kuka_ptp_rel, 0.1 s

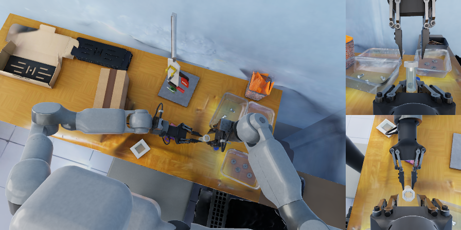R joints 52 17 -96 107 30 -18 -66, 386 -240 143, -5 35 -93, 99 14 0, 42. L joints 12 -62 56 -94 -44 10 12, 385 -216 87, 13 -92 -36, -99 -14 0, 22. Camera 123 -169 1282, 26 9 -96, 31 -95 0

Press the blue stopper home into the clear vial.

R: PTP_REL {A1 0.76, A2 -0.19, A3 -0.62, A4 0.70, A5 -3.15, A6 -2.29, A7 -0.94}
R: GRIP(44.0)
L: GRIP(0.0)
